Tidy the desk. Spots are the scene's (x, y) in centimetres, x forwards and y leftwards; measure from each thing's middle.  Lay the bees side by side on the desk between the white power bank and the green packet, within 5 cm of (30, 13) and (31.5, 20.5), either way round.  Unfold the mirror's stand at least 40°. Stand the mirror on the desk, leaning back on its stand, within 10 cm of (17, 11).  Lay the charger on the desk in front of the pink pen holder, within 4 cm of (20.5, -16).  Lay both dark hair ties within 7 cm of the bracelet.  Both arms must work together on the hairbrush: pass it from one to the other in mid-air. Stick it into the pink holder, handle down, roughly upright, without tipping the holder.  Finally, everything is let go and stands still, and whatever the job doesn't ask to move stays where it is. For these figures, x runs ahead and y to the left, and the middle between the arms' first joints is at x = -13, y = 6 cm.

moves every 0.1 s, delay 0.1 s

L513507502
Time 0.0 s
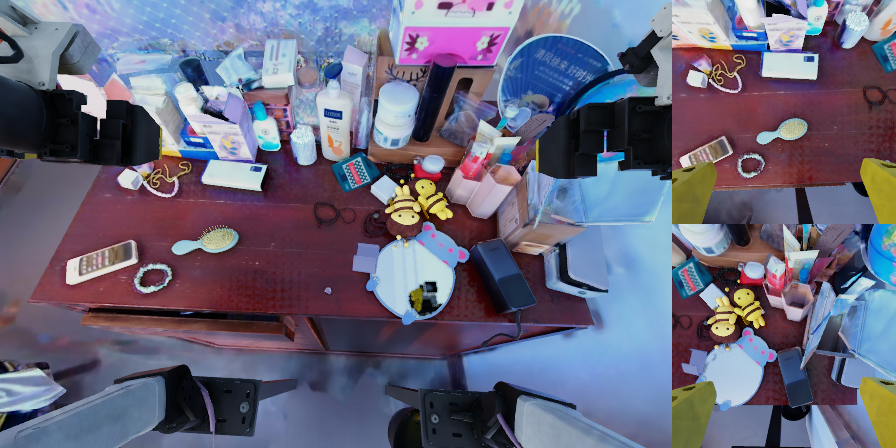C562 R571567311501588548600500499095 L431566317503587550600500493094

L527513504
L537518505
L526511504501497499500
L523508506503494499500
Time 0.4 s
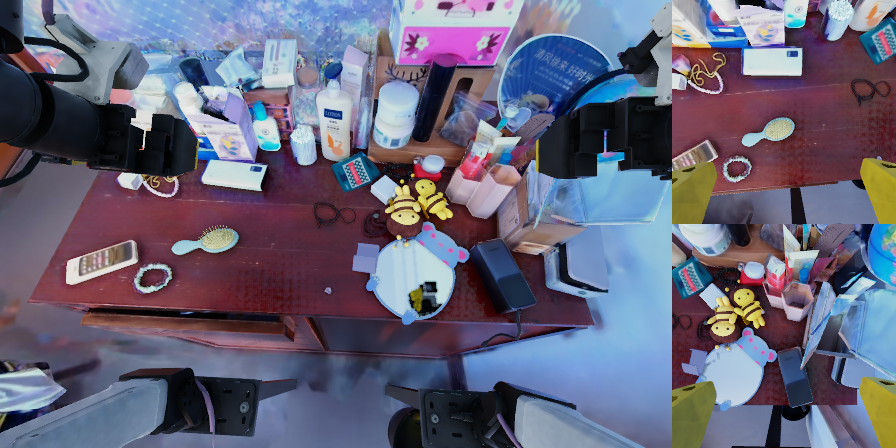C562 R571567311501588548600500499095 L442571318507588547599499488094

L525509507503493499500
L533514507502494500500
L525510505502495499500
L523510507502494500500
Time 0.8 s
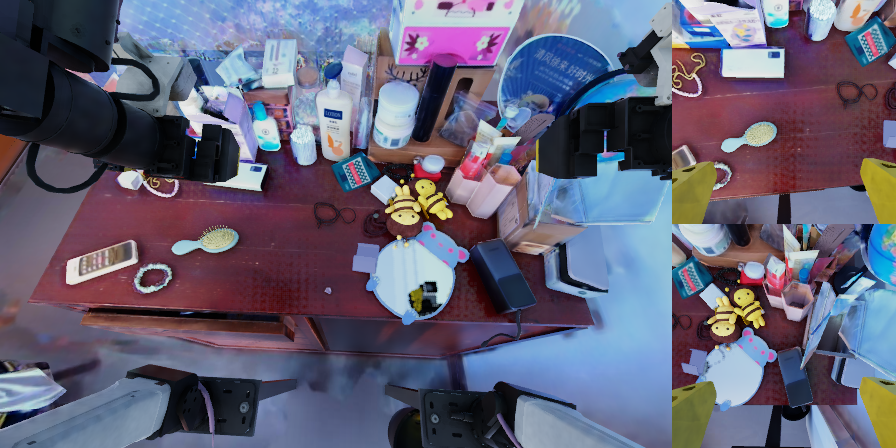C562 R571567311501588548600500499095 L452576319507588547599499488094

L525514509502494500500
L532519509501495500500
L526516508500495500500
L524515509501494500500
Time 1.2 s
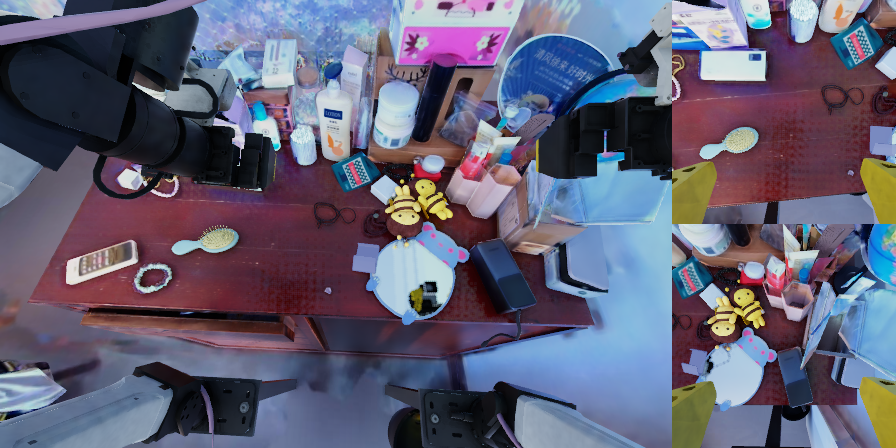C562 R571567311501588548600500499095 L462580320507588547599498488094

L526515510501494500500
L532519510501495500500
L526516508500495500500
L525516508501495500500
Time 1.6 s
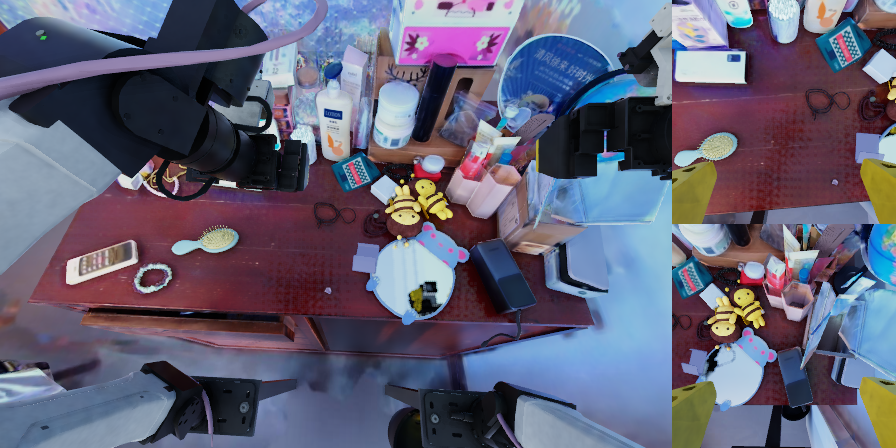C562 R571567311501588548600500499095 L473585322507588547599498489094

L527515508501495500500
L533519509501495500500
L526517507500496501500
L526515509501495500495
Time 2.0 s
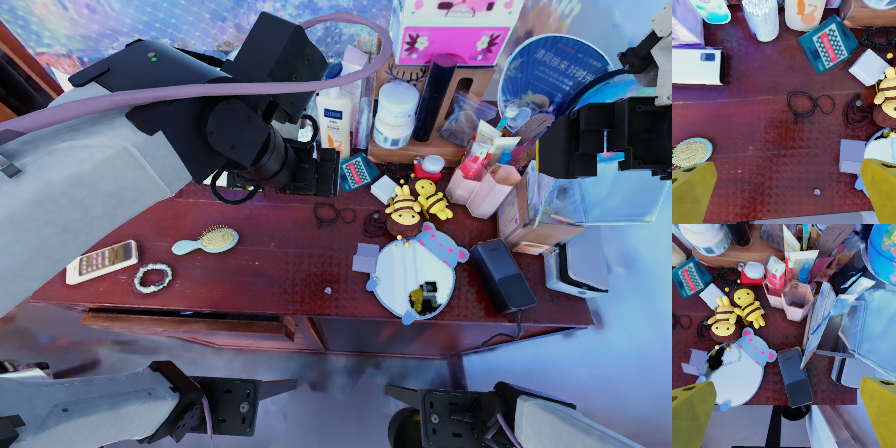C562 R571567311501588548600500499095 L483591323507589546599497490094

L527512509502495500495
L534514510502496500500
L529509509503497499500
L529507511503496499500
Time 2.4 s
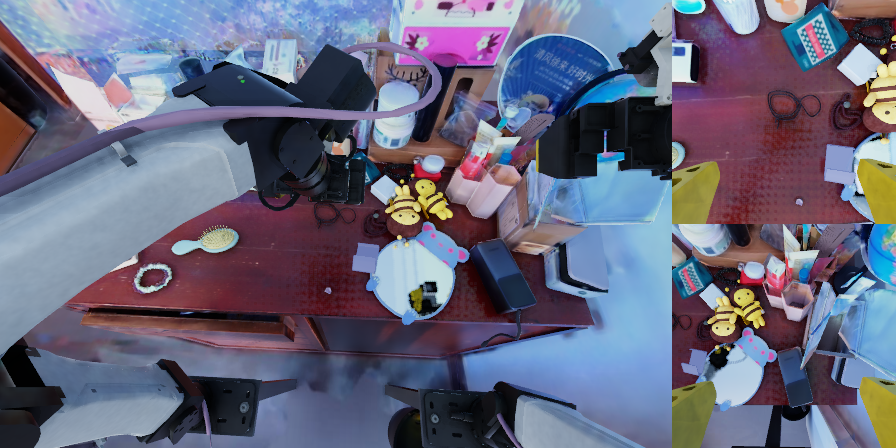C562 R571567311501588548600500499095 L493598324506590544600498491090

L530507512503495499500
L537511513503496499500
L529510509503497500500
L528510508502497500500
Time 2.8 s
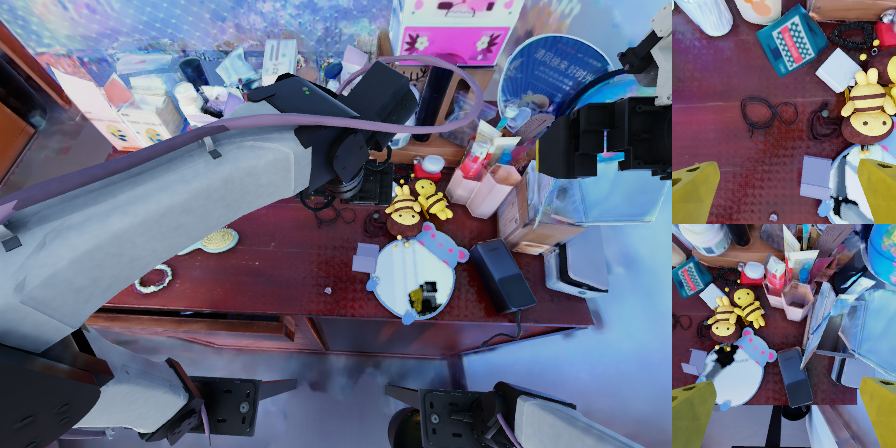C562 R571567311501588548600500499095 L503603326506589544600497492090

L530509510503496499500
L537511512503496499500
L529511508502497500500
L528512508501497501500
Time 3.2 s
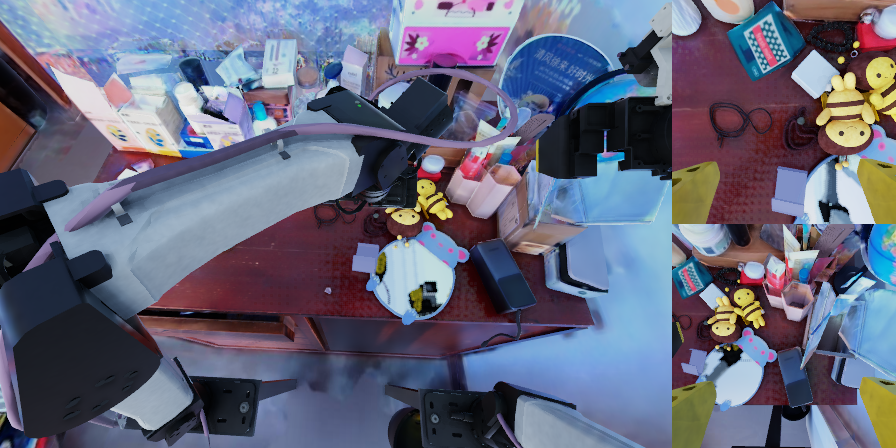C562 R571567311501588548600500499095 L514607328507589545600496493090

L529511509502496500500
L535514510502497500500
L526513505501497501500
L522517505501497502500
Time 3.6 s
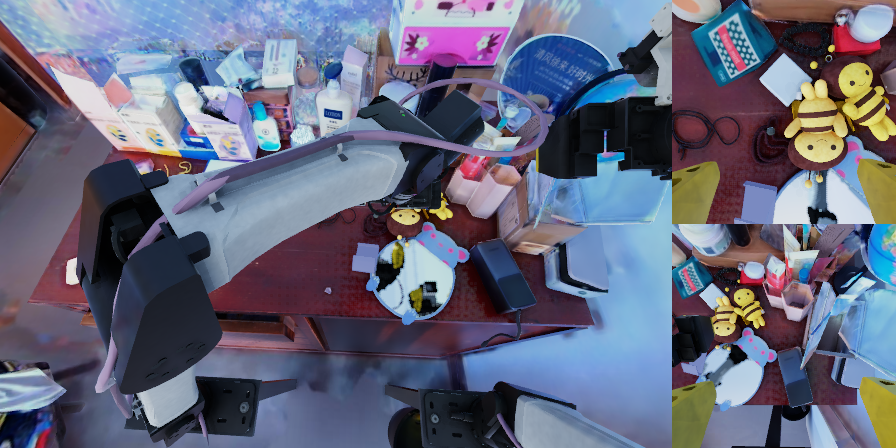C562 R571567311501588548600500499095 L525612330508589545600494494090

L517517507501497502500
L517517509501497502500
L513515506501498502500
L508514505
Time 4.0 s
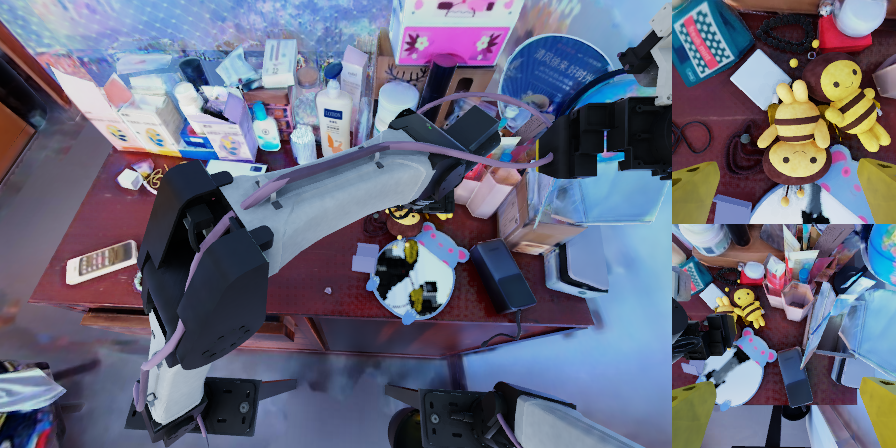C562 R571567311501588548600500499095 L531618331507590544600495495090

L503512504502498501500
L501512505502498501500
L499515505502498502500
L497519503501498504500
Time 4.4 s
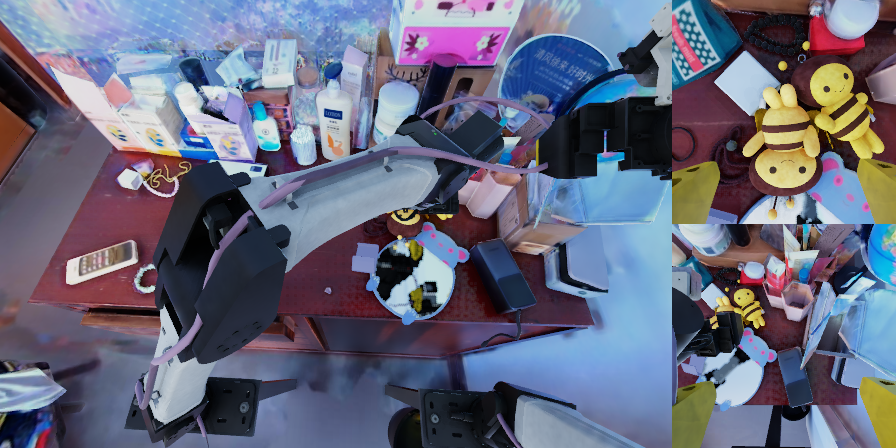C562 R571567311501588548600500499095 L534620333509589545600492495090

L495521502500498504500
L495520502500498504500
L495519502500499504500
L495515502500499504500
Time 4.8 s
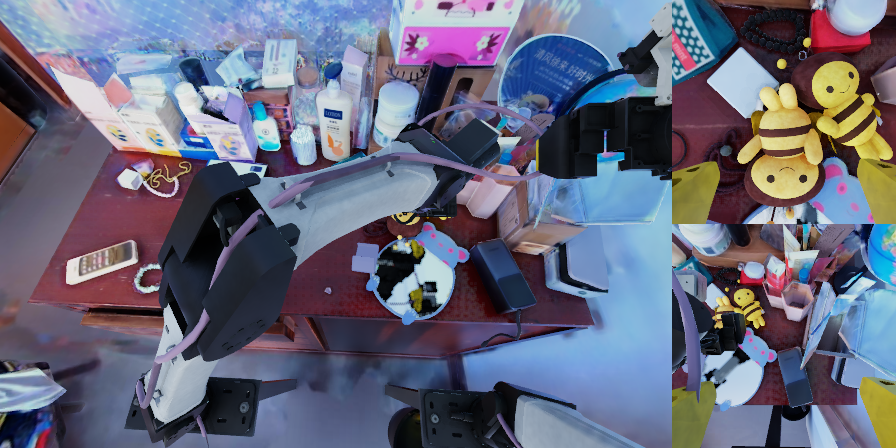C562 R571567311501588548600500499095 L534623333509589545600492495090

L495513501500499504500
L494511500500499504500
L494511500500499504500
L493511500499499504500
